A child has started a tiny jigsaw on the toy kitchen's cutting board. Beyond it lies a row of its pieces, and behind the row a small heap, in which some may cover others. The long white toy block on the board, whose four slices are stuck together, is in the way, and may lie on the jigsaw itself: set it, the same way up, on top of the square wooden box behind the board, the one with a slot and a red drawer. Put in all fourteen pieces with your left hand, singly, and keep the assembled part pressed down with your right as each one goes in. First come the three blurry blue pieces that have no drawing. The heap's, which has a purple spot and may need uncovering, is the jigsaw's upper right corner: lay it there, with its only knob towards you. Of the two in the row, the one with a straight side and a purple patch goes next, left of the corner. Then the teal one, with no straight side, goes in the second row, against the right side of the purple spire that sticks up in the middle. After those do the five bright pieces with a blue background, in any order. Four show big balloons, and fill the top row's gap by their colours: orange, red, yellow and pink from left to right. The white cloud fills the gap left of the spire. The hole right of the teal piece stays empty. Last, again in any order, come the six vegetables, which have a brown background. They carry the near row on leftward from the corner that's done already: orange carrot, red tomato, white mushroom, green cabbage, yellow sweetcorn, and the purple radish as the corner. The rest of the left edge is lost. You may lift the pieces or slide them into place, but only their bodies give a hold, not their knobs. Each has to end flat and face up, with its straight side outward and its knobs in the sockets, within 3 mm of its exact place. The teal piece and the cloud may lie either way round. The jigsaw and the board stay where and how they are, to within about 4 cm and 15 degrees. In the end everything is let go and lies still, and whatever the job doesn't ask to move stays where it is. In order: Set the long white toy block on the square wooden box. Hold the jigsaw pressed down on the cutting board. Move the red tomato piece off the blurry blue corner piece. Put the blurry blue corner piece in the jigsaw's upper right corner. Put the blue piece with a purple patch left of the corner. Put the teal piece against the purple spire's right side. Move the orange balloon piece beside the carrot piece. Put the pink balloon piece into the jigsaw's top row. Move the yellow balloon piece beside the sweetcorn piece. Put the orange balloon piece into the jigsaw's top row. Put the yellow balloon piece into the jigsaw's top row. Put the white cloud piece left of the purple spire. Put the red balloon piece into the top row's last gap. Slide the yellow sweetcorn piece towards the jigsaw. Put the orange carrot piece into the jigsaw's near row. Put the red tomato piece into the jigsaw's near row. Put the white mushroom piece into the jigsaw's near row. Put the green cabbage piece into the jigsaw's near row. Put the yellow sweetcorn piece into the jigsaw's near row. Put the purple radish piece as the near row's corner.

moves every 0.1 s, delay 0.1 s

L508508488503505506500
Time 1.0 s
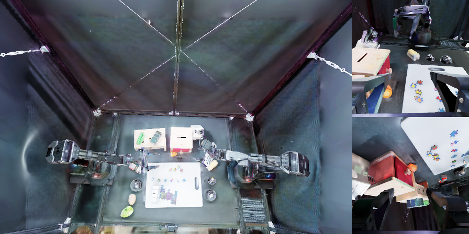C564 R535777322437575523451486414063 L485769312597523511487506599063

L515517476507509513500
L524526452514519523500
L529534435519526530500
L521535427523531533500
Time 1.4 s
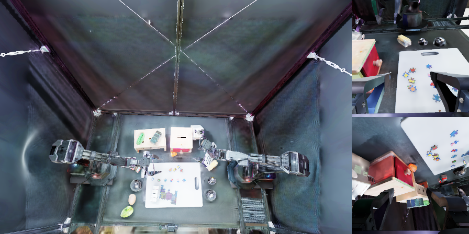C564 R535777322437575523451486414063 L490778301590543501502493600063

L512533426525532533500
L502524437524529529500
L496516448524527524500
L495507463518520517500
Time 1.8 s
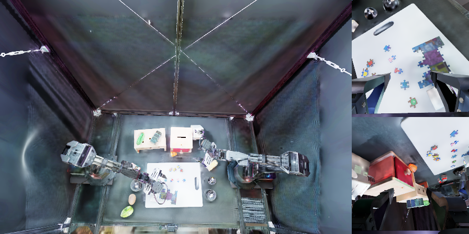C564 R535777322437575523451486414063 L492792277563577489546475585063

L496501473512514511500
L500496485506507505500
L503493493502503501500
L505492497
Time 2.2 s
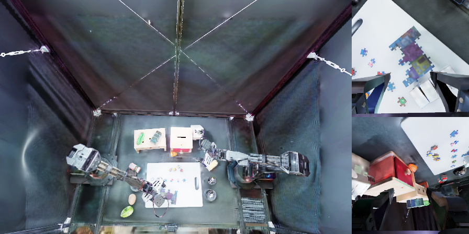C564 R535777322437575523451486414063 L490796269548587492563472573063

L506491497
L506492497
L506491497
L504493498
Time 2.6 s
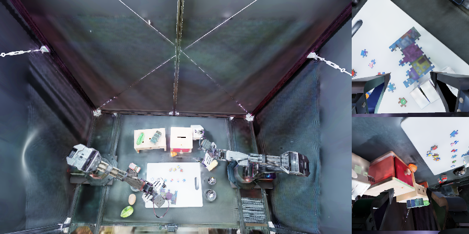C564 R535777322437575523451486414063 L490795268548587492563472572063

L503495499
L501496499
L500497499
L501497500
L501497500
L500498500
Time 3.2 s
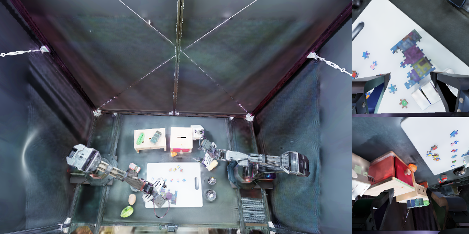C564 R535777322437575523451486414063 L491794268549587492563471572063

hold
hold
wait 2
L497501503504506503500
L494503506508512507500
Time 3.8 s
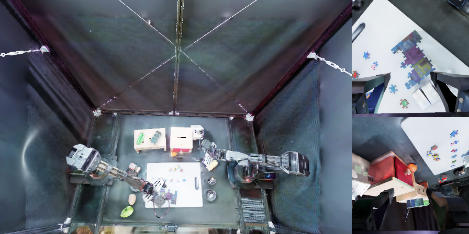C564 R535777322437575523451486414063 L491794268549587492564471571063

L488503507510522513500
L483504509510529518500
L480505505506534520500
L478504500502536521500
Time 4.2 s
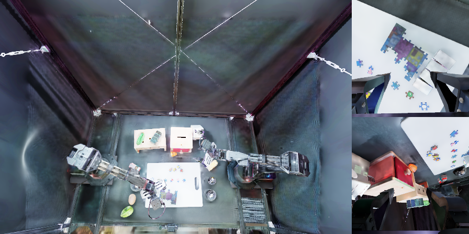C564 R535777322437575523451486414063 L486793269533594489587474542063

L479502496498534518500
L481502493495531515500
L485506493493524512500
L488511494493519509500
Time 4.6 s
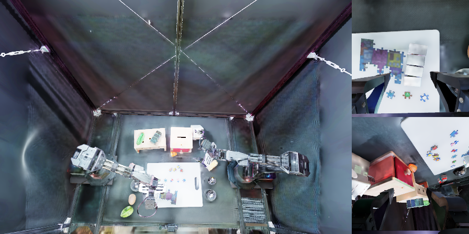C564 R535777322437575523451486414063 L479793267508597478600491499063

L493516497496510506500
L497520499498503504500
L498525501499500503500
L497529502
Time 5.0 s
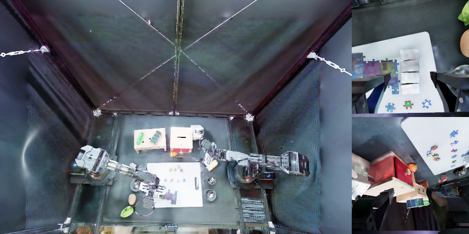C564 R535777322437575523451486414063 L478796265501596473599495486063

L495531503500499503500
L494530503500499503500
L494525503500499504500
L493521503500499504500
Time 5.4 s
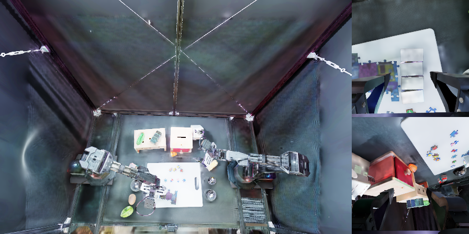C564 R535777322437575523451486414063 L478804264502596472599494486063

L493515504500499504500
L493511504500499503500
L493509504500499503500
L493508503500499504500
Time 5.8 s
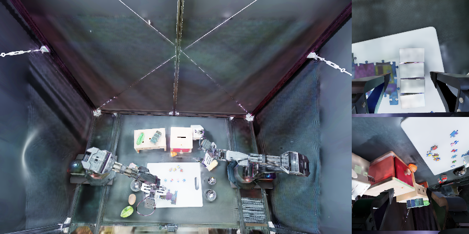C564 R535777322437575523451486414063 L478807264502596472599494486063

L493508503500499504500
L493508503500499504500
L494506503
L496503502
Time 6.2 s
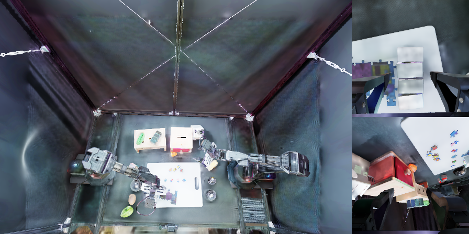C564 R535777322437575523451486414063 L477808265500596472599496487063

L498502501
hold
hold
hold
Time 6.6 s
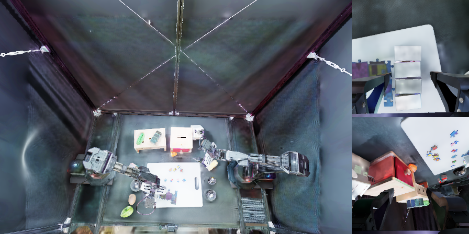C564 R535777322437575523451486414063 L477809265499596472599498487063

L500499500500500499463
L500500500501500500463
L500500500501500500476
L501499499500500499491
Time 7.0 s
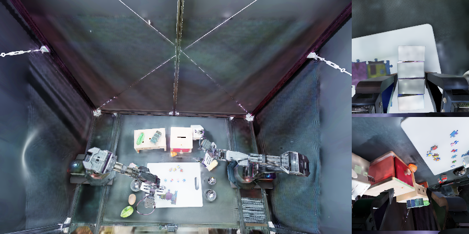C564 R535777322437575523451486414063 L476809266498596473599498487037

L501499499500500499491
L500499499500500500491
R495506487499499494460 L501497499500500499490
R490512474498498489460 L502494500
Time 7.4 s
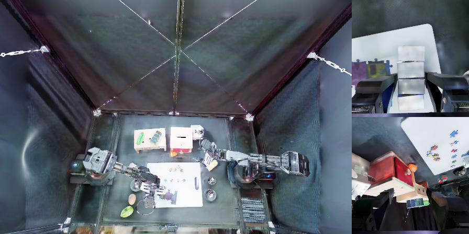C564 R535778322440576523450487414049 L476809266498596473599498487037

R478515451505498483460 L505485499499500496490
R470518437512501479471 L508477498498500493490
R463510427522503489484 L511465498498498495490
R460502428528507501500 L511459498499497498490
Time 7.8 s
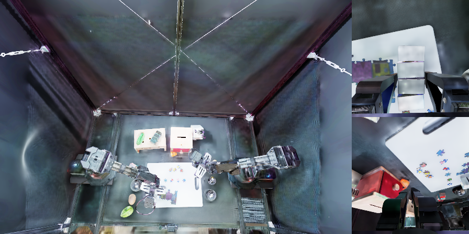C564 R529786305457586529446501416001 L477805266501596472599495487037

R461497426527506516500 L523444510500486500490
R464495424524504525500 L534433522501475501490
R472503422517499530500 L543435541503463501490
R479513422512495532500 L547441553504456500490
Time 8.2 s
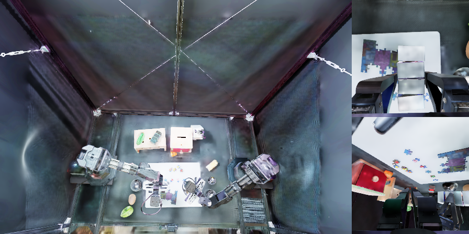C564 R516788280448565555437515424000 L485789270503597475600499509037

R488526439507494526500 L547452563503452499490
R495535456503494520500 L545462567503450499490
R499530478501496511500 L542473573502449499490
R500522490501497506500 L539479576502450498490
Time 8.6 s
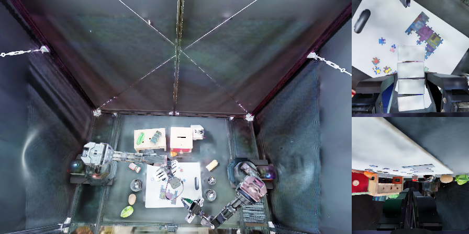C564 R512799260430544556439503421000 L500774292514598485576499565037

R499507496500498504500 L535485579501451497490
R499498496500499503500 L532488582501452496490
R500494497 L526495583500455495490
R500493497 L522499585500457494490
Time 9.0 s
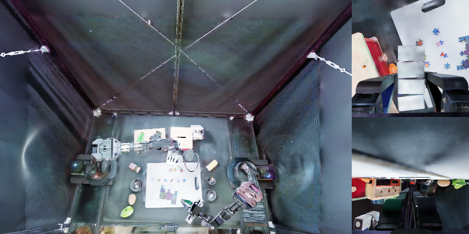C564 R512805259428542556440503420000 L512772323520598499517498599037

R500491496 L518504578501465494490
R500491496 L514508571501472495490
R499493497 L510510552501483495490
R499494498 L507510539501491496490
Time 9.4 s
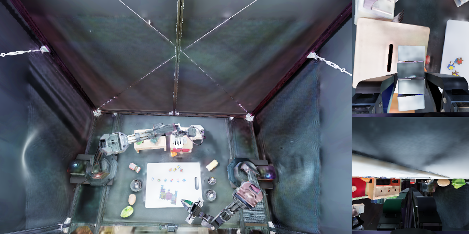C564 R512804259428542556440503420000 L516777345521598506482498598037

R499494499 L507506522502496496490
R499495499 L506505511501498497490
R499496499 L505500505501500497490
R500497499 L503498503
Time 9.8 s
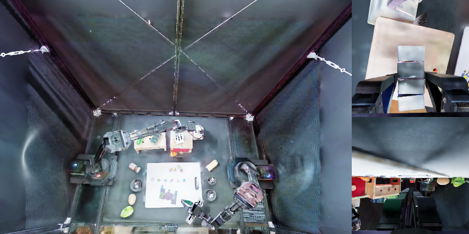C564 R512803259428541555440502420000 L517781352523597508476498597037

L501496503
L501496503
L501496503
L501495502
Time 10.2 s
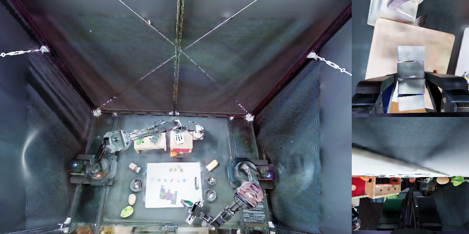C564 R512803259427541555440501420000 L517781352523597508476498597037

L501495502
L500496502
L500497501
L501496500
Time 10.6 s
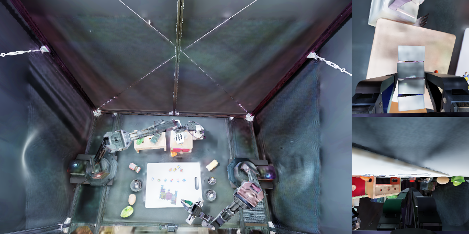C564 R512803259427541555440501420000 L517781353524597508476498597037

L501496500
L500497500
L500497500
L501496501
L500497500
L500498500
L500498500
L501498500
hold
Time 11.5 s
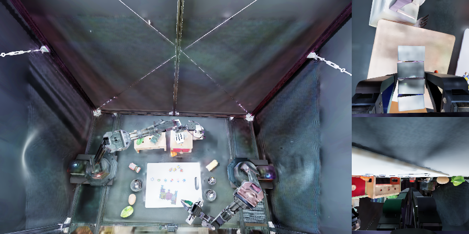C564 R512803259427541555440501420000 L518780353524597508476498597037

hold
L500502500
L500505500
L500507500
L499509500
L499509500
L498509499
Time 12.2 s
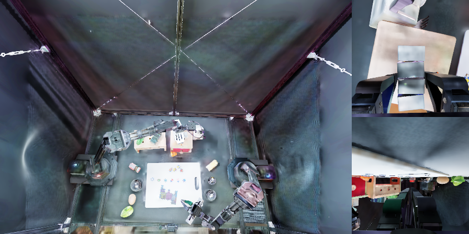C564 R512803259427541555440501420000 L518781353525596509476497597037

L497511499
L498511499
L498510499
L498511499
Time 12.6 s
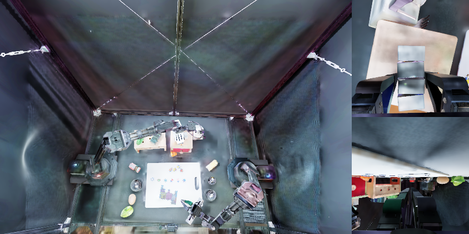C564 R512803259427541555440501420000 L518782353526596509476497597037

L498512499
L498512499
L497513499
L497513499
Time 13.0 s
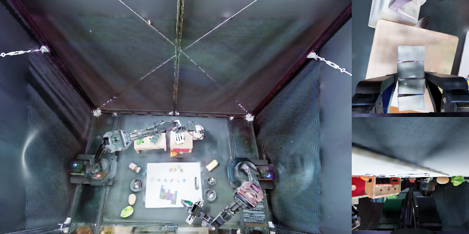C564 R512803259427541555440501420000 L518783353526596509476497597037

L497515499
L500500500500500500490
hold
hold
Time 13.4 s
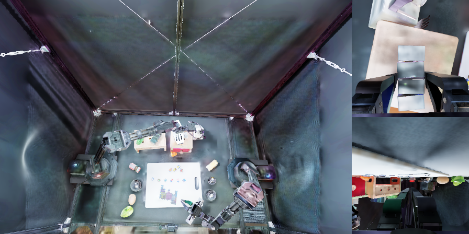C564 R512803259427541555440501420000 L518783353527596509476497597037

hold
R494502499 L500501500500500500520
R488502498 L500501500500500500520
R480505497 L499495500500500500521
R474507499 L497490499500500500509
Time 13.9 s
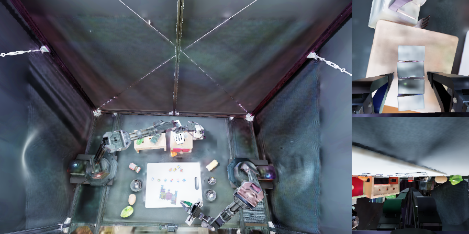C564 R510802257427541554441500419000 L518783353527596509476497597055

R477509502 L493477499500500500505
R482508503 L491467499
R490507503 L495469488501504500500
R494506502 L500476477501508500500
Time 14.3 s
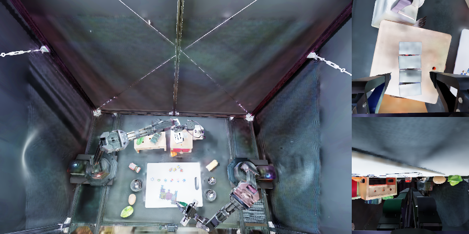C564 R504803256427541554440500420000 L516776353526596509476497597062

R496506503 L505487458501525501500
R497506503 L508491443502540501500
R497506504 L509499442502547500500
R497506504 L507505446501548500500
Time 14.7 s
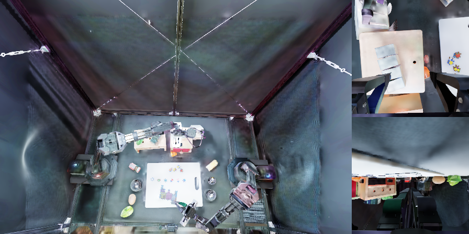C564 R503803256427541554440500420000 L517770340528596503510494599062

R498505503 L504513452501548499500
R498502502 L503519454500548499500
L502525456500547498500
L502530454499547497500
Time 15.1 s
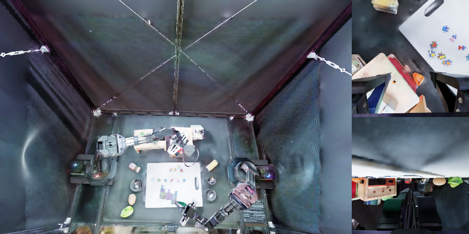C564 R503804257427541555440501420000 L519771325530595488566489574062

L502539454499547496500
L501544456498546495500
L499555456498545494500
L497564456498544493500
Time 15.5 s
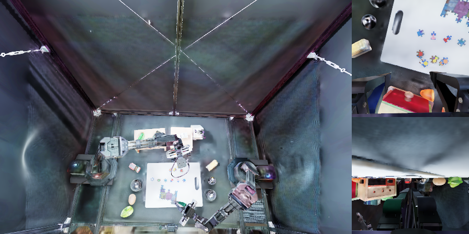C564 R503804257427541555440501420000 L520781309527592470596477516062

L495567464497532495500
L492566472497520498500
L491554482498510501500
L491542488499504503500
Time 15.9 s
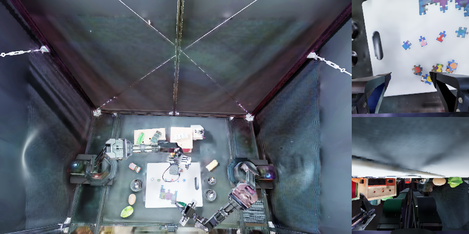C564 R503804257427541555440501420000 L520796302524589462594469487062

L491529490499501504500
L492521490498501504500
L492517491498501505500
L492516492498501505500
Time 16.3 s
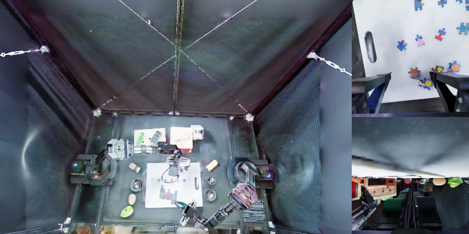C564 R503804257427541555440501420000 L519801301524589462594468485062

L493515492499500505500
L493515493499500504500
L494511494499501503500
L496507495
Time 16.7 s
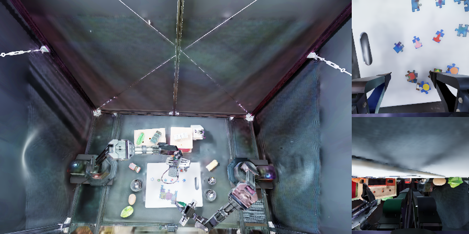C564 R503804257427541555440501420000 L518804300522589461594470485062

L498504498
L499502499
hold
hold
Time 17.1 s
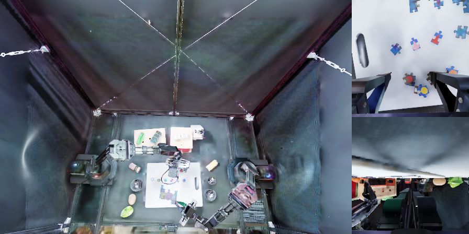C564 R503804257427541555440501420000 L517805299521589460595471485062

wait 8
R500502500
R500503500
R501506500
R500507500
R500508500
R500507499
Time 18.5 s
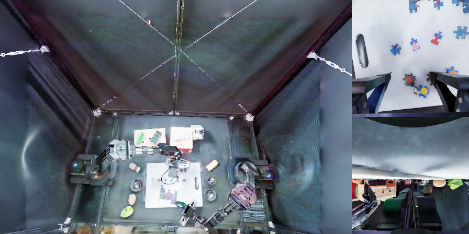C564 R503806257427541555440502420000 L517805299521589460595471485062

R499506500
R499507499
R500506499
R499506499
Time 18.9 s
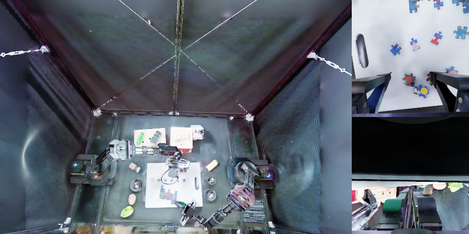C564 R503809257427541555440502420000 L517805299521589460595471485062

R499506499
R499507499
R500509499
R500500500
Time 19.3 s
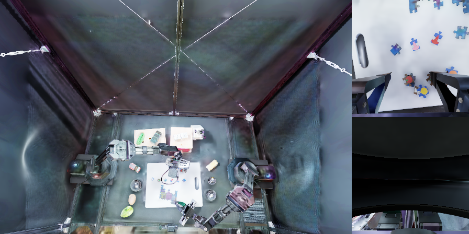C564 R502810257427540555440502420000 L517805299521589460595471485062

R500500500500500500500
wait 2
R501503501
R501505501500500499500
R501505501
R501505501
R501504501
R501504501
R501504501
R501505501
R501504501
R501504501
R501504501 L500500500500498500464
R501504501 L500500501500497501464
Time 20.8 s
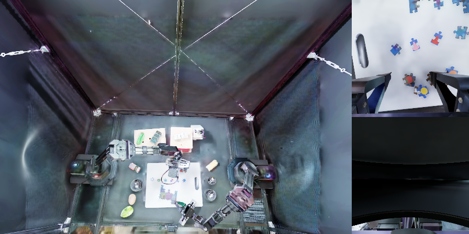C564 R502810257427539555440501420000 L517805299521589460595471485050

R501504501 L501499501501489501476
R501504501 L502498501502482502494
R501504501 L505493501503471502500
R501504501 L507487502503464502500
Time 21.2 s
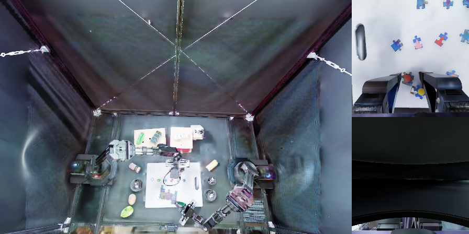C564 R502810257427539555440501420000 L518807300525591467597476507026

R501504501 L509485503503455502500
R501505501 L511485504502449503500
R501504501 L511488504501447505500
R501504501 L510491504499447506500
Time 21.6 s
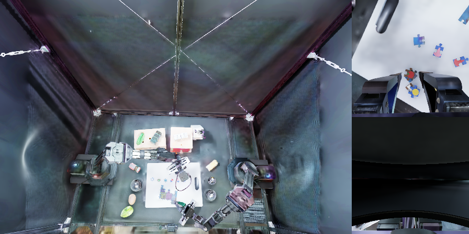C564 R502810257427539555440501420000 L521806301531594485580483558026

R501504501 L512493505497447505500
R501505501 L511498506496447505500
R501505501 L510499506496452505500
R501504501 L509499505495457504500
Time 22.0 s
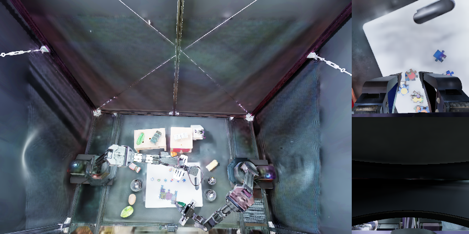C564 R502810257427539555440501420000 L523805303524597502516494599026

R501504501 L508499504496467502500
R501504501 L507500503497474501500
R501504501 L503504503499485501500
R501504501 L500507502500492502500
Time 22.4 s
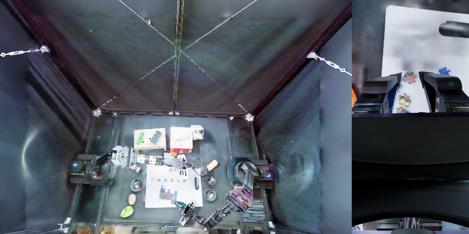C564 R502810257427539555440501420000 L524807304519598505482498598026

R501505501 L499507502501497502500
R501504501 L499505502
R501504501 L501501502
R501504501 L501501501
